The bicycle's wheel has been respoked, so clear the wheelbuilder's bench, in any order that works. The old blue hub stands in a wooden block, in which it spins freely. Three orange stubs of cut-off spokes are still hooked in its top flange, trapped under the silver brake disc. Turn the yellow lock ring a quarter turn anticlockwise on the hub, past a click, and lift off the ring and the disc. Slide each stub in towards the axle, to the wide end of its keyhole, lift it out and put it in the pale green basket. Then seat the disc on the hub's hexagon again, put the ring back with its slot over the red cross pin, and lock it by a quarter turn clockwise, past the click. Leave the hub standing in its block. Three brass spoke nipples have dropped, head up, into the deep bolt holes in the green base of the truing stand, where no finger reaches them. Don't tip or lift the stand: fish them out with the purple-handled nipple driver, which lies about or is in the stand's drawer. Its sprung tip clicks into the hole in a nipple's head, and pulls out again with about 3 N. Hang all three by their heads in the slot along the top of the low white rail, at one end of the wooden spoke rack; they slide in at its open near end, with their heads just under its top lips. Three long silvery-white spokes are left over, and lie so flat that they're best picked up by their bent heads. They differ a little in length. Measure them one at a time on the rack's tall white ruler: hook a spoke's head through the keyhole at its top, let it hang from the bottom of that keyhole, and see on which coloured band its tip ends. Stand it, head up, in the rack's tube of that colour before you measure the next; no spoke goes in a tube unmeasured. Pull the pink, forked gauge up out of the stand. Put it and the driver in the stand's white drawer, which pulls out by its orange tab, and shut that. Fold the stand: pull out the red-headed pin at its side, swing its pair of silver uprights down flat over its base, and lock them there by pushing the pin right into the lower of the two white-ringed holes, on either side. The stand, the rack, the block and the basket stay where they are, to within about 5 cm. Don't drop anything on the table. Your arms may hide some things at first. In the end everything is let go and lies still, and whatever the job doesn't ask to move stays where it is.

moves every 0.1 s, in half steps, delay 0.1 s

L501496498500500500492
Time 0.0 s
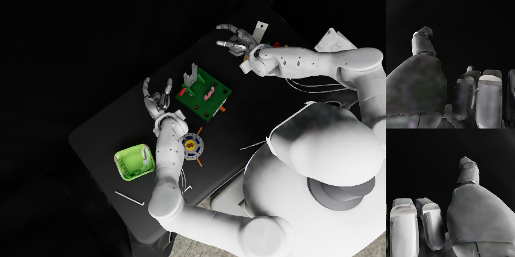C579 R525744391400502502497451413094e635702339 L467753349531509595416549523095e480707230

L504494495500502503492
L504488488499504504478
L508480483500504507481
L507476480498506509470
L508476479498506509477
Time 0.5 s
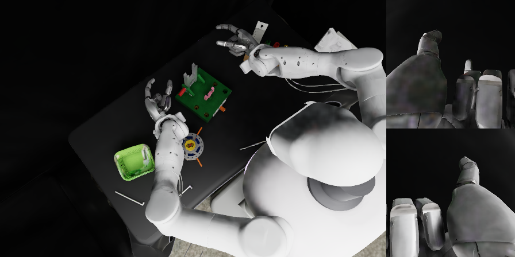C579 R525744391400502502497451413094e635702339 L469750347534510593415546526059e479705227

L506478482500504507476
L505482484501504506484
L502490491500502503495
L498496499
hold
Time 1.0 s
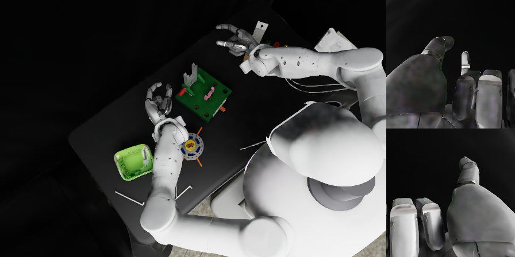C579 R525744391400502502497451413094e635702339 L470746343537512592414542529025e476701223

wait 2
L503500500499502502500e500498500
L512498504499506504500e500498503
L524496508502510507500e501500506
L536494512502516511500e501500508
L548494513502520514500e502500511
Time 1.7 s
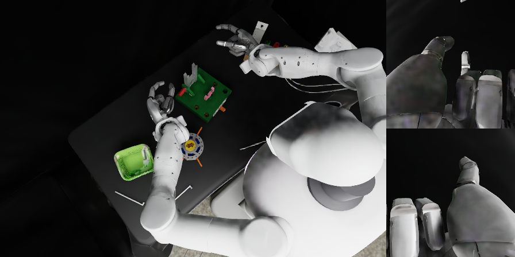C579 R525744391400502502497451413094e635702339 L474745344542514590414538534025e476701224

L556494515502524517500e502500514
L568494516500528520500e504498515
L576498512500530523500e502498517
L583500510502534524500e503498520
L590504507502538527500e504498521
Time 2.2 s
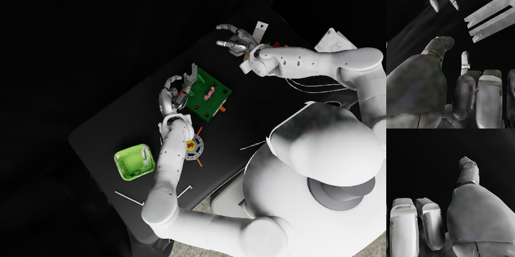C579 R525744391400502502497451413094e635702339 L492744347560523577420521556025e477700228

L593510500502540531500e506498522
L594516495500540533500e506496522
L593520490499542534500e506496525
L590526483500544537500e506496525
L584534478501542538500e508496526
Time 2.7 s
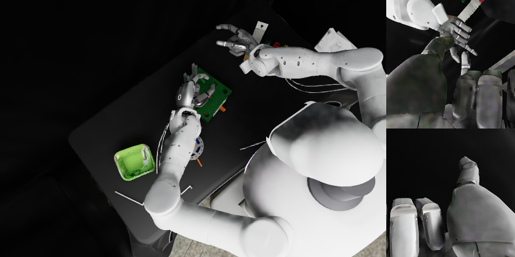C579 R525744391400502502497451413094e635702339 L520750345575547546449497586025e478699234

L576540475500542540500e508496526
L569542472500542543500e508494526
L558546469499542544500e508494526
L548548469499540544500e508494526
L534550471502538544500e511492526
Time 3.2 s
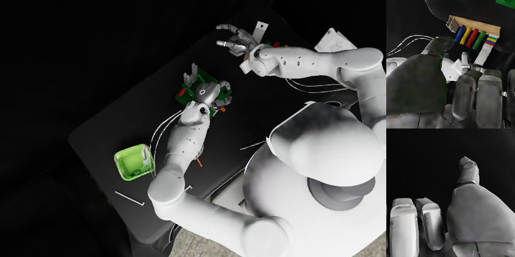C579 R525744391400502502497451413094e635702339 L536761338564574520488485598025e480698241

L523550472504538545500e509492524
L514548475504536545500e509492524
L506544479504532545500e510492523
L498540486506530545500e509492522
L492536491506528542500e510494520
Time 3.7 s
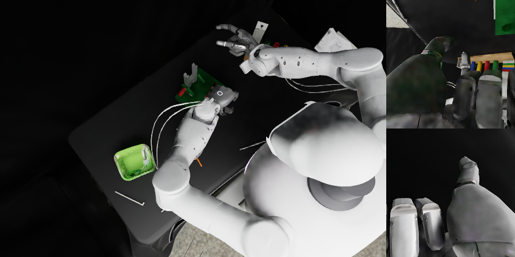C579 R525744391400502502497451413094e635702339 L540774331530595506528485595025e483696247

L486530495506526539500e508494519
L484524498507524538500e508492516
L482520501509520534500e508492516
L482514504507518530500e508494513
L484510508507516528500e506496512
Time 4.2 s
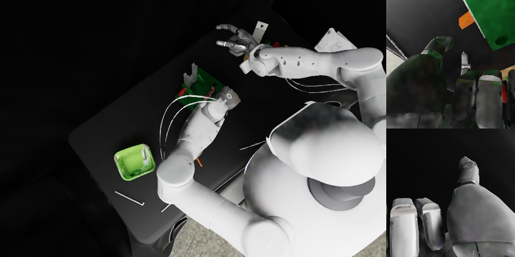C579 R525744391400502502497451413094e635702339 L535782330493599511555495584025e485694252

L487508508506512522500e507496510
L488506506505508516500e504496508
L491502506503506512500e504496505
L495500504502504507500e502498504
Le500498500
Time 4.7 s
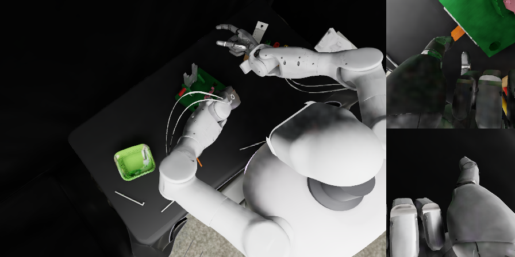C579 R525744391400502502497451413094e635702339 L533783331480597516561500579025e487694254

hold
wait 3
L500528503e511516506
L502578504e529548514
L506586499e533554512
L508542496e516526505
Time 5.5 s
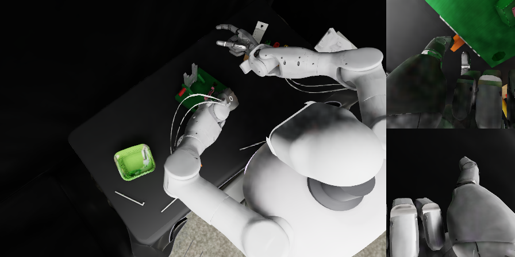C579 R525744391400502502497451413094e635702339 L532793332479596517561500579025e490698255

L504508498
hold
hold
hold
L500500500500500500474
L500500500500500500474
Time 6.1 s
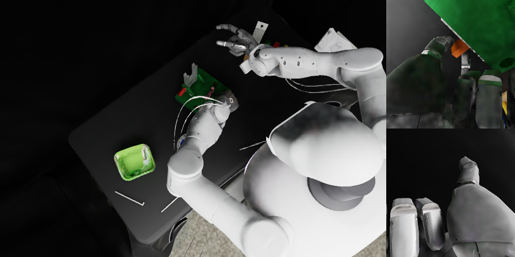C579 R525744391400502502497451413094e635702339 L533797332480597516562500579009e492701256

L499500502500500500493
L499500502500500500493
L500500500500500500493
L506500495
L514500488
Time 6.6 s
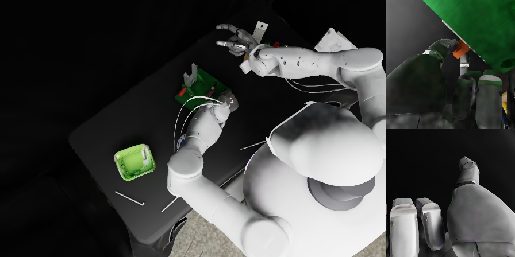C579 R525744391400502502497451413094e635702339 L534797331480597516562500579009e492701256

L519500484
L520500483e502476517
L520500483e504470521
L521498486
L517500488
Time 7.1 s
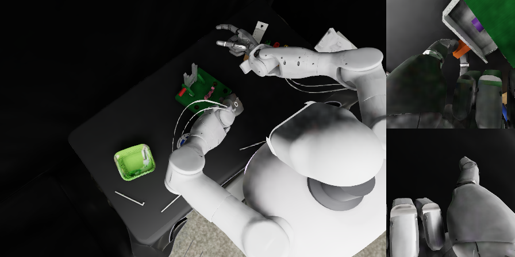C579 R525744391400502502497451413094e635702339 L539797327480597516562500579009e492698258

L518500486
L520500483e504486511
L520500483e505482514
L520500483
L520500483
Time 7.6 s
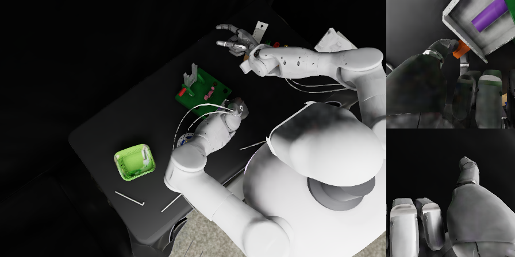C579 R525744391400502502497451413094e635702339 L544796323480597516562500579009e492696260

L520500483
L522500484
L522500484e507490510
L522500481e508488513
L520500483
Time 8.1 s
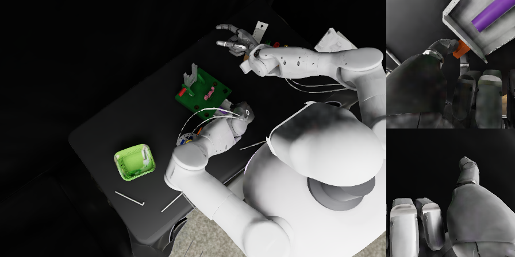C579 R525744391400502502497451413094e635702339 L550796319480597516562500579009e493695261

L522500484
L523500482
L523500482
L522500484
L520500483
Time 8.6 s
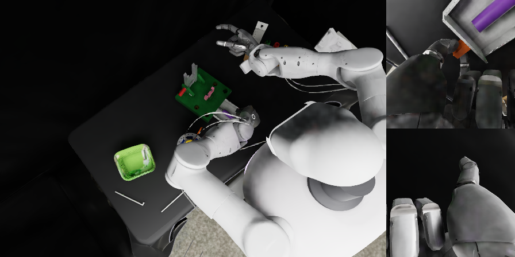C579 R525744391400502502497451413094e635702339 L555796314480597516562500579009e494695261

L522500481
L523500482
L522500484
L519500484
L510500493500500500515
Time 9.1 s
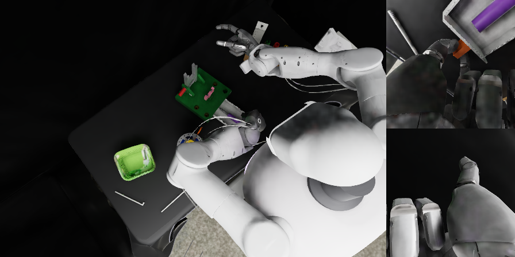C579 R525744391400502502497451413094e635702339 L562796309480597516562500579009e495696262

L504500498500500500515e505494506
L501500498500500500510
hold
hold
hold
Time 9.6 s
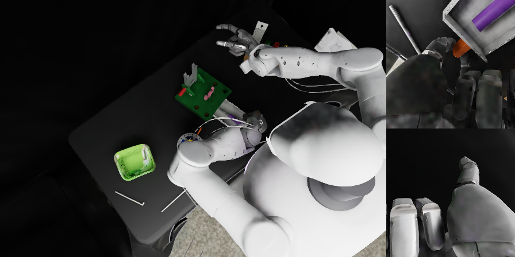C579 R525744391400502502497451413094e635702339 L562796309480597516562500579019e495695263

hold
L500484500
L500468500
L497450500
L497438500
L498464503
L499494502
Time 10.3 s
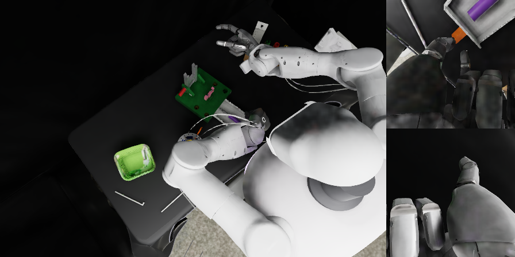C579 R525744391400502502497451413094e635702339 L562786309480597516562500579019e492689262

hold
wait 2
L492498507e498498499
L477496528e495494496
L456488552e494488495
L436480569e490484493
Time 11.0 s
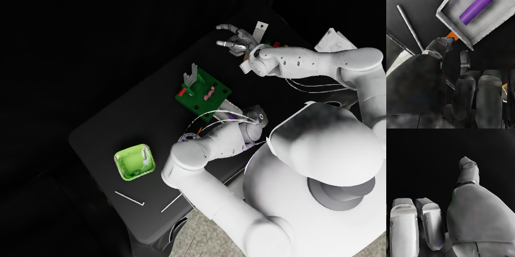C579 R525744391400502502497451413094e635702339 L558785313480597516562500579019e491688261

L419470582e487482490
L406460585e487480490
L397450580e486478489
L394444571e487480488
L398442559e488482489
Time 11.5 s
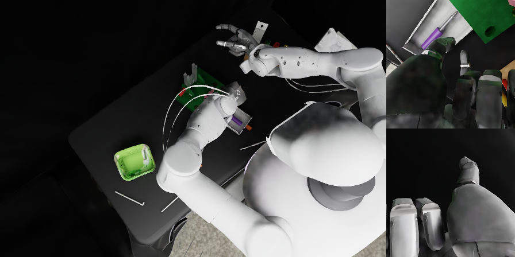C579 R525744391400502502497451413094e635702339 L534774335480597516562500579019e488683259

L410446543e490482490
L431458528e493486492
L461474516e496494495
L486490505e498498499
hold
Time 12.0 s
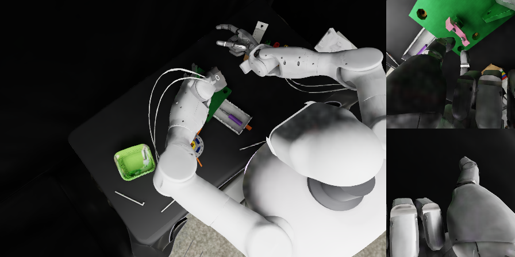C579 R525744391400502502497451413094e635702339 L516764343480597516562500579019e486679257

hold
hold
hold
L500498500500500500540
L500500500500500500540
L500500500500500500528
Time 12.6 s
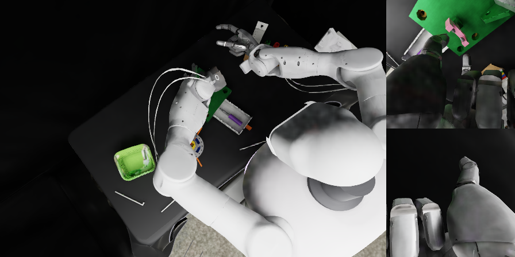C579 R525744391400502502497451413094e635702339 L516763344480597516562500579056e486679257

L500500500500500500512
L500500500500500500505
hold
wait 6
L498526506e508516509
L492572514e524546521
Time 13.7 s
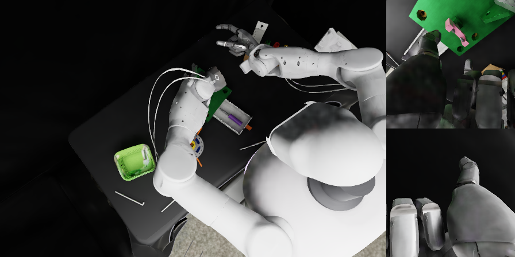C579 R525744391400502502497451413094e635702339 L516764344480597516561500579067e486680257

L494578511e526550522
L502538501e513524510
L501508498
hold
hold
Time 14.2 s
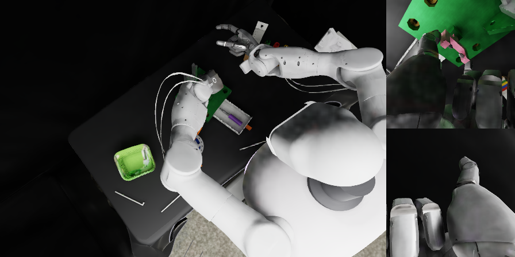C579 R525744391400502502497451413094e635702339 L515775345480597516562500579067e490687260

hold
L500500500500500500460
L500500500500500500460
L500500500500500500460
L500500500500500500460
L500500500500500500460
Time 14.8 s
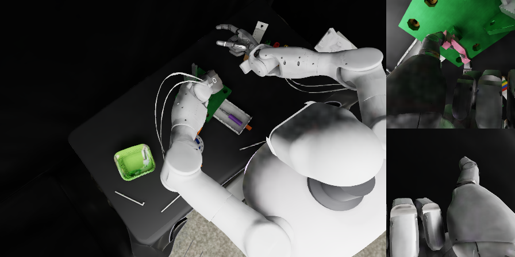C579 R525744391400502502497451413094e635702339 L515775345480597516562500579055e490687260

L500496500
L500492500
L499480502
L499470502
L499466502
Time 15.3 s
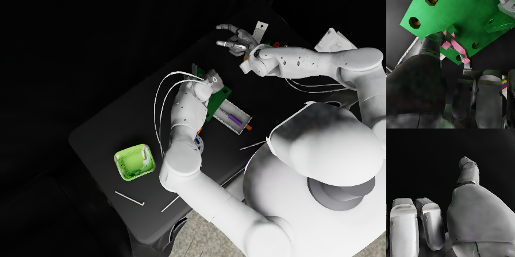C579 R525744391400502502497451413094e635702339 L515772345480597516562500579055e489685260

L500462500
L500466500e496466499
L499472502e499468502
L500482503
L500496500
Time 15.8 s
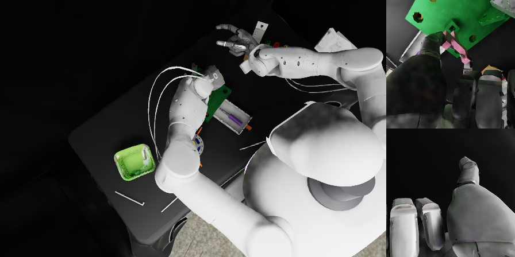C579 R525744391400502502497451413094e635702339 L515764346480597516562500579055e488679259

hold
hold
R502492497497502500494
R505482494494502501494
R514462488488506503478
R520444483482508504481
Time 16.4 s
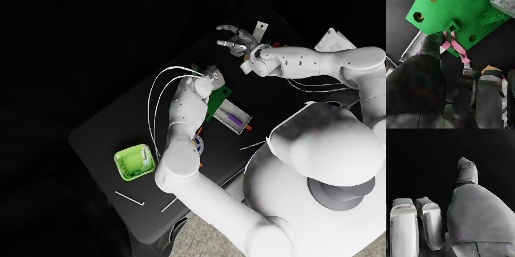C579 R525741390400501503497448415082e637700339 L515764345480597516562500579055e488678259

R526434479480510503471
R527428478479512504477
R524438481482510504477
R522448484485508504485
R512472491492504501495
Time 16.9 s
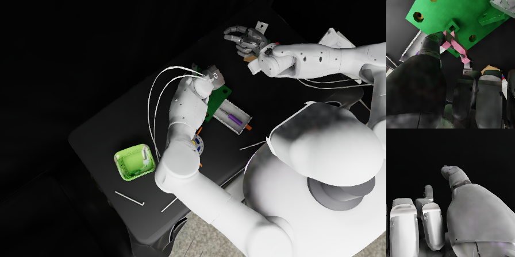C579 R531724383401499512492433426031e648693339 L515764345480597516562500579055e488678259

R504494501
hold
hold
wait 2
R500502500497500500500e500502500
R500508497493500502500e498504499
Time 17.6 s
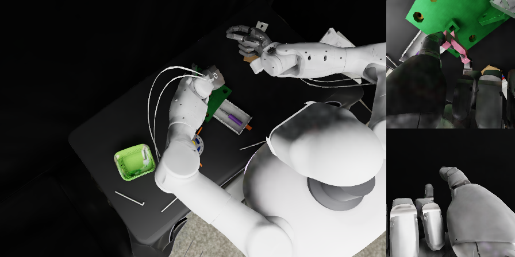C579 R532722383401499513492431428028e650692339 L515764345480597516562500579055e488678259

R499514494489502504500e498508499
R499520492484504505500e497510498
R498528489476504505500e498514496
R500534487472504507500e498518496
R499542484467506508500e498520493
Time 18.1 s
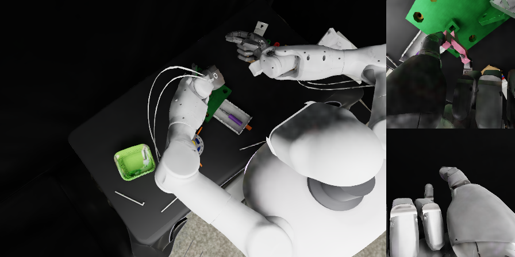C579 R532729380401497516493419442028e650695338 L515764345480597516562500579055e488678259

R500544483463508510500e498522493
R501548478459510512500e499524492
R502552474456510512500e497526490
R502556471454512511500e498528489
R504558468452514511500e498530486
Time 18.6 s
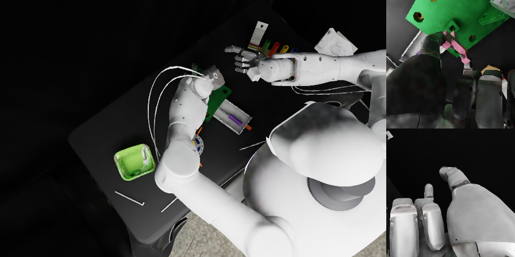C579 R532740375404495526498403474028e649701336 L515764345480597516562500579055e488678259

R505562464449516512500e501530486
R506562462446516512500e500532483
R507562458444518511500e502532481
R508562453444520511500e503532480
R509560452444520511500e504532478
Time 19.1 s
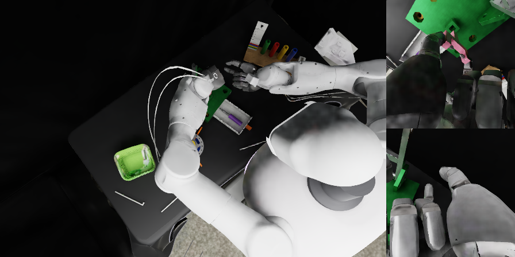C579 R534757365410503543509403524028e649709331 L515764345480597516562500579055e488678259

R511560448443522510500e505532476
R512556447442522507500e506530475
R512554444442522507500e506530475
R513552442445522506500e508528473
R512546444446522505500e508526473
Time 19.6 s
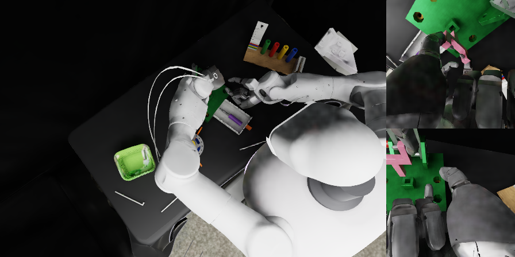C579 R537772350419523554526431567028e651717325 L515764345480597516562500579055e488678259

R512542444446522505500e508526473
R512538444449522504500e509524472
R514534445450522503500e508522473
R512528447453520502500e509518474
R512524451457518500500e508518476
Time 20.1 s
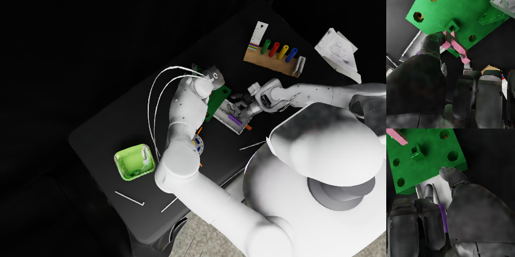C579 R540782335429547553544471585028e653723318 L515764345480597516562500579055e488678259

R511520456462516501500e507516478
R507516460466514502500e506514479
R506512465470512500500e504512481
R506508472474510501500e505510484
R504506478479510502500e504506488
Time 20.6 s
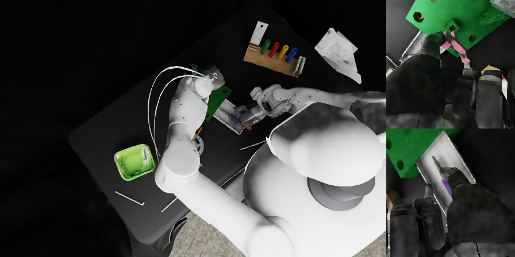C579 R543786324436563544555499583028e655727312 L515764345480597516562500579055e488678259

R503504482486506499500e502504491
R502502491493504500500e502504494
Re500502497
hold
hold
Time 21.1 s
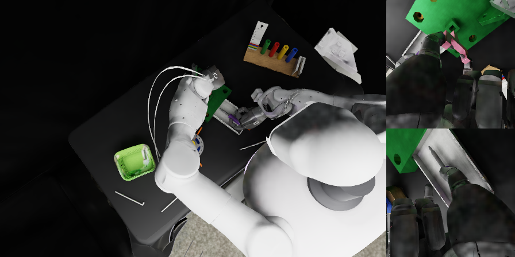C579 R543787321437567540559506581028e655728310 L515764345480597516562500579055e488678259

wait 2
R502510501499502502500
R504520501500504500500
R503526500500504500500
R502528501
R501516498
R501514498
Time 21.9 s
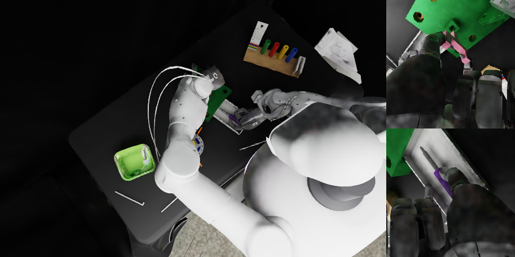C579 R544792322438566542561507579028e655729309 L515764345480597516562500579055e488678259

R500520500
R500520500
R500518497
R500514497500500500494
R501510498501500498494
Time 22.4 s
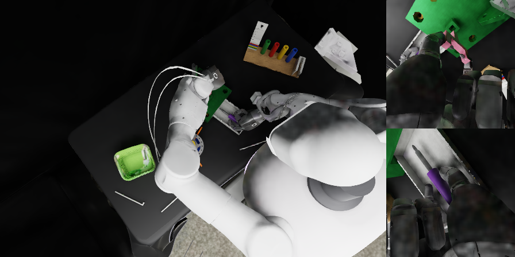C579 R544797322438566542561507579026e653731308 L515764345480597516562500579055e488678259

R501504498501500498476
R500502500500500500479
R500502500500500500484
R502502501500500500484
R502502501501500498484
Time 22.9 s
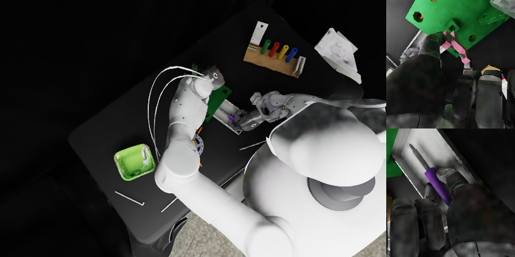C579 R544797322438566542562507578018e653731308 L515764345480597516562500579055e488678259

R501484498
R502468501
R500450503
R500438500
R502464501
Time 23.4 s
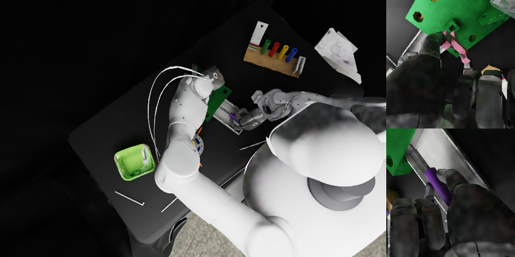C579 R544787321439567542562507579018e655729309 L515764345480597516562500579055e488678259

R500494503
hold
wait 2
R499498502e499500502
R500498507504498501490e500498503
R499498514509498502490e499498504
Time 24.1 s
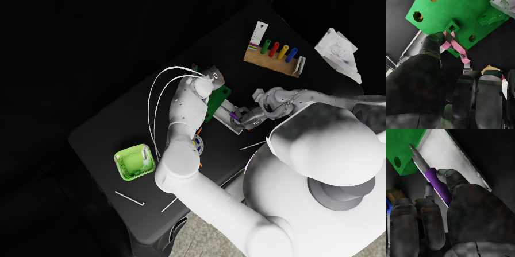C579 R544786322439566543561506579018e656728310 L515764345480597516562500579055e488678259

R499500522514498501490e498496506
R498498529517496500490e497496508
R499496534522496501490e498496509
R498494539526494502490e497494510
R498492543530492500490e496492512
